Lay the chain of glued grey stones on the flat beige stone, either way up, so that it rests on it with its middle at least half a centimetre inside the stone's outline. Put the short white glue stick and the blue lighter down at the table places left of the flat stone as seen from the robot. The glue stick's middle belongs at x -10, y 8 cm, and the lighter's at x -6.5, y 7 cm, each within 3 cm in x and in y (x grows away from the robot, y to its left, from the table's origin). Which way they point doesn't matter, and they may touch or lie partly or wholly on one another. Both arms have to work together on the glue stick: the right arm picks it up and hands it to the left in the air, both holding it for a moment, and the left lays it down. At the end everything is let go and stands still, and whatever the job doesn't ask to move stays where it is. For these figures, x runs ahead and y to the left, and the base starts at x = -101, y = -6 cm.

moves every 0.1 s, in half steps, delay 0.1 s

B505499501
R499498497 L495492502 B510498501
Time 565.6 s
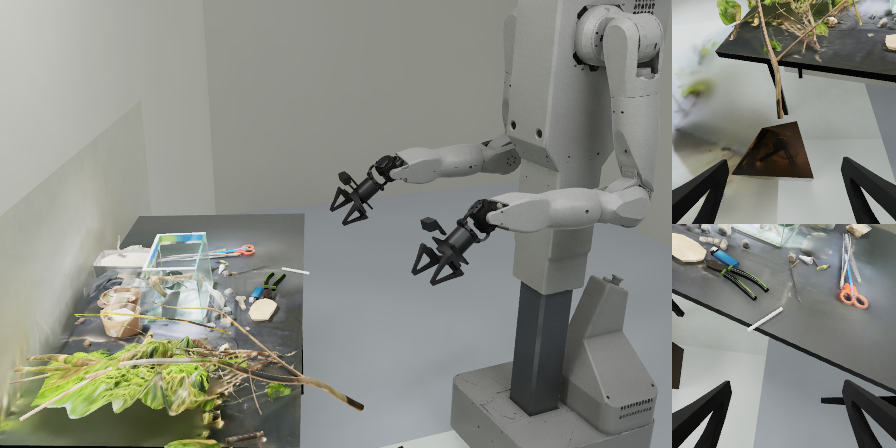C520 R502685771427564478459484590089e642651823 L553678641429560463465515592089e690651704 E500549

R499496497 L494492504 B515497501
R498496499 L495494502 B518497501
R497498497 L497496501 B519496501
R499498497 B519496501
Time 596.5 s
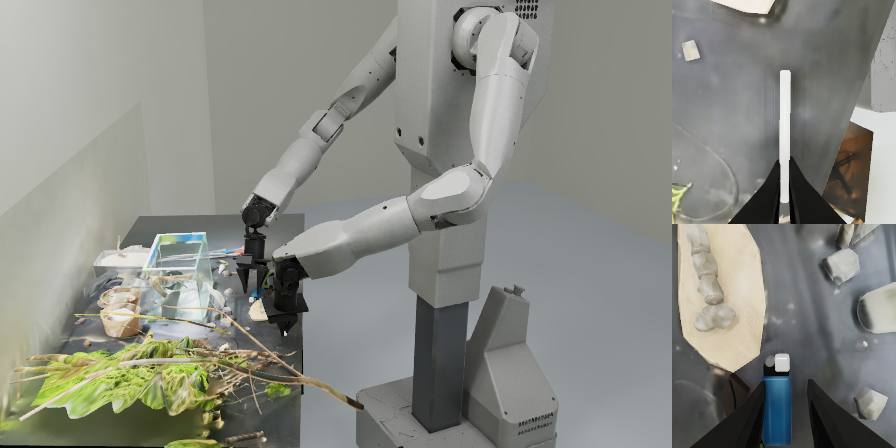C520 R441719705494595468401499517033e496628809 L468719645492596526595499531006e572624629 E500549

R503514493 L499514508
R505514494 L499512508
R500500500 L500500500
R500500500 L500500500
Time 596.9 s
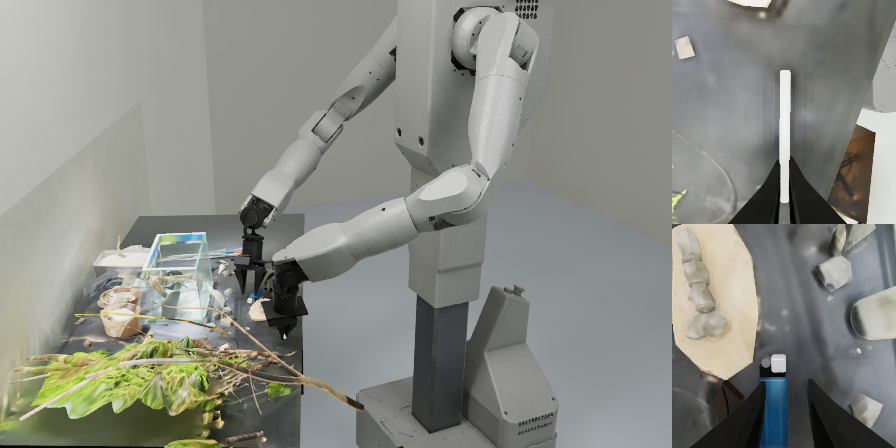C520 R440719704493594467402499517033e496628808 L468720646492596526595499531006e572625630 E500549

hold
R506504496 L500502504
R504504500500500500466 L501500503500500500515
R504504500500500500466 L501500503500500500515
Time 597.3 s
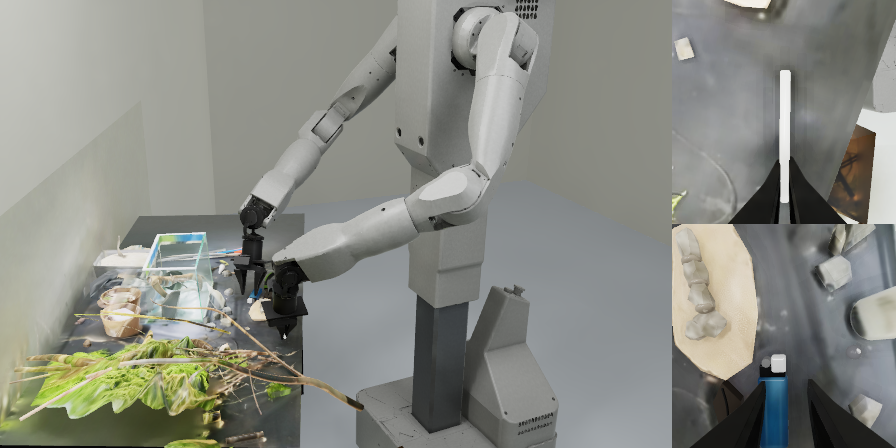C520 R440719704494594467401500517021e496628808 L468720646492596526595499530007e572625630 E500549

R504504502500500500479 L499500502500500500512
hold
hold
hold
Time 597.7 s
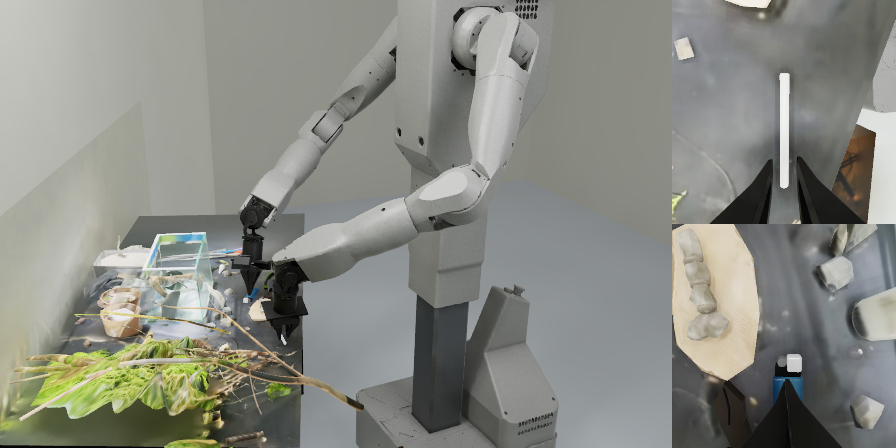C520 R440719703494594467402499517000e496627809 L468720646492596526595500530019e572624629 E500549

hold
R501492498 L501488498
R500484500 L502476496
R501468498 L501456492509494504500
R501454498 L502444486518486508500
R499446502 L507438475525480509500
R495438502 L517446477527480508500
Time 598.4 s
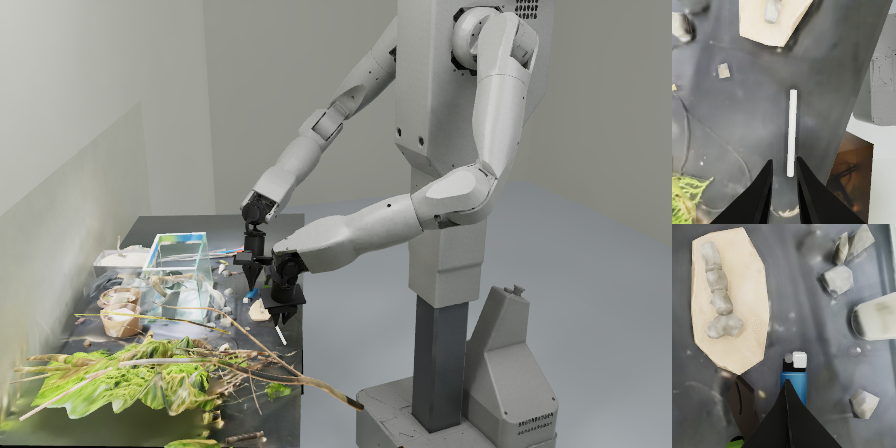C520 R442713703494594467401499516000e495626811 L465708645484592536593502537019e577623626 E500549

R493448501 L519460487524484506500
R494460499 L517470492517488506500
R496478498e483484508 L510486498507494503500
R499490502e487486505 L505496502
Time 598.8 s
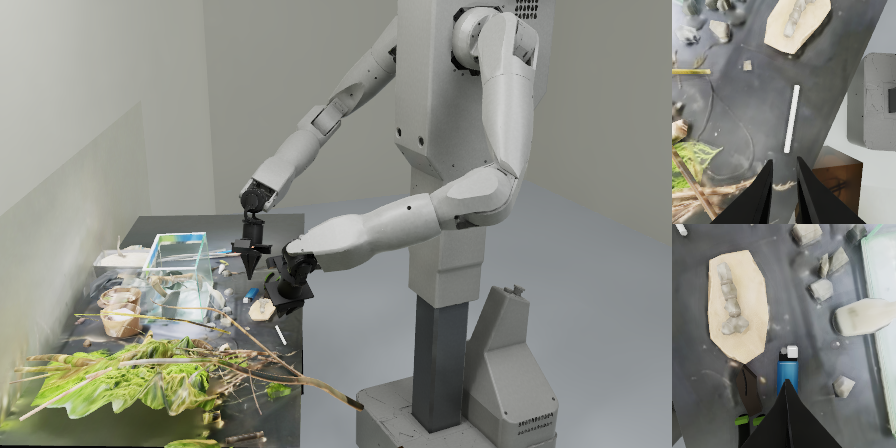C520 R442707703494594467401500517000e493624813 L468701641477586545589499546019e584623622 E500549

R494490499 L502502505
R492490499 L500502504
R495490498 L502502501
R495492498 L501502503
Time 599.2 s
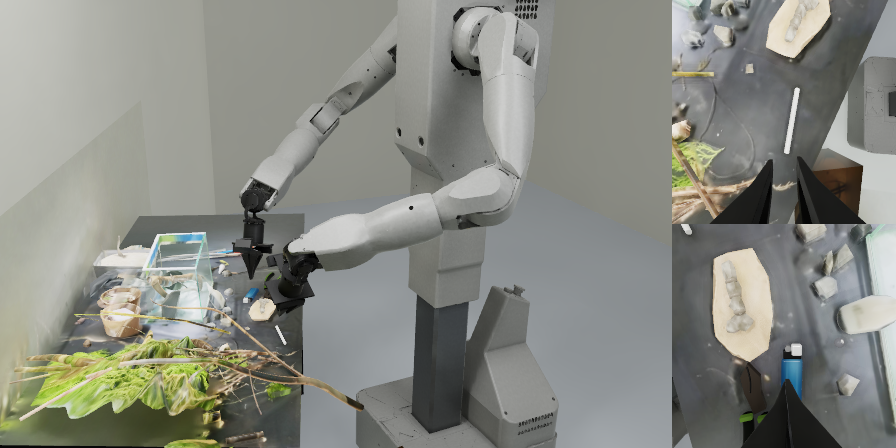C520 R442706703494594467401500517000e492623814 L468701641477586545589500546019e585623622 E500549

R496494498
R497496501
hold
hold
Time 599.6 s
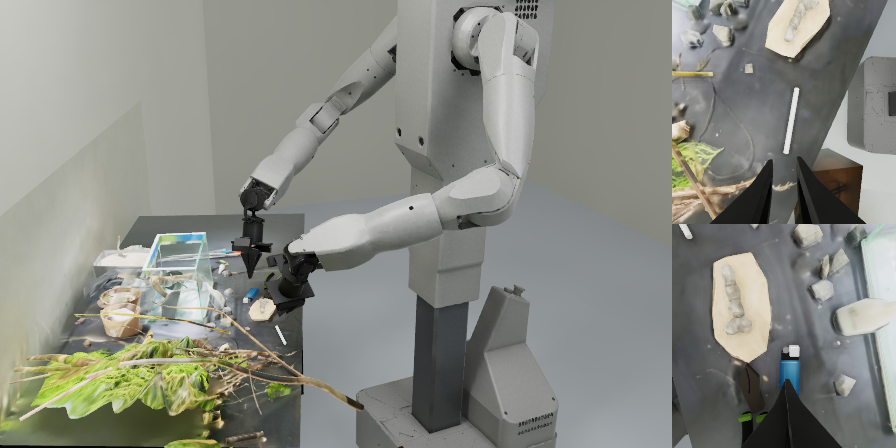C520 R441706703494594467401500517000e492623814 L468701642477586545589500546019e585623622 E500549

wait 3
R499506502500500500540
R498512504500500500540
R500514504500502500536
R502518505500502500515
R502518505e494494499
